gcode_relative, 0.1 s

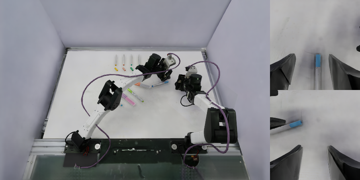R 383 -288 91, 83 12 -54, 5 -99 -15, 40. L 459 -211 97, 32 -83 -45, -94 -35 0, 62. Camera -164 13 954, 50 -1 -87, 0 -100 1

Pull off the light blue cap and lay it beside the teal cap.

T1 G91 G1 X-0.2 Y0.0 Z-0.3 A0.0 B0.0 C0.0 S39.6
T2 G91 G1 X0.4 Y0.1 Z-2.2 A-0.2 B0.0 C0.1 S62.1
